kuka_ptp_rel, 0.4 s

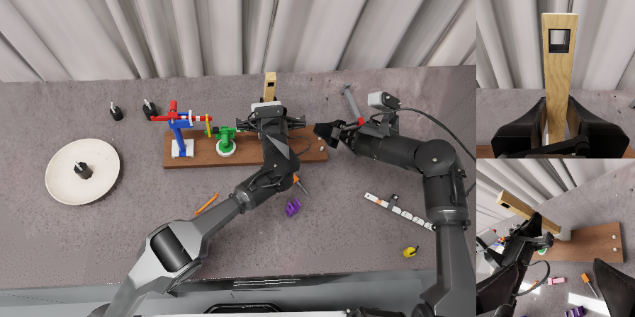R joints -8 78 -75 49 59 -17, 373 -206 229, 62 54 -57, 13 -79 -61, 90. L joints -52 130 -122 75 55 -85, 493 -77 172, 96 2 -26, 2 -100 1, 22. Camera 2 9 852, 45 -1 -89, -3 -100 0

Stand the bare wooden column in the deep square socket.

R: GRIP(90.1)
L: PTP_REL {A1 0.06, A2 -0.69, A3 0.27, A4 0.60, A5 -0.70, A6 -0.21}
L: GRIP(35.3)
